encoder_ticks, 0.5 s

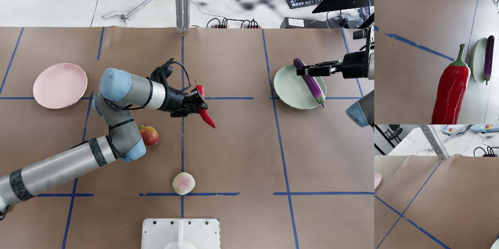R joints 64 -76 75 3 133 57, 591 -419 216, 33 69 -64, 53 -70 -48, 52. L joints -34 -135 -74 -156 -117 -104, 473 -73 171, 8 -75 -66, 20 -64 74, 28. Camera 182 -15 799, 35 -1 -94, -2 -100 1
2778,1178,2905,2083,3566,2698,52,1665,513,1203,272,711,860,28

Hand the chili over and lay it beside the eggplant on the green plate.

2669,1358,2673,2743,3473,3409,51,1673,272,1664,-450,769,752,27
